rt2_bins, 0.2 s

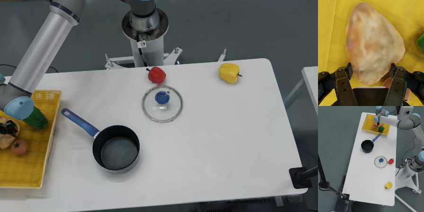R 802 -195 30, -1 0 -100, -69 72 0, 67. Camera 841 521 1020, -39 -21 -90, -44 90 -2

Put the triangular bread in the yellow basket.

0 128 127 128 128 128 128 1
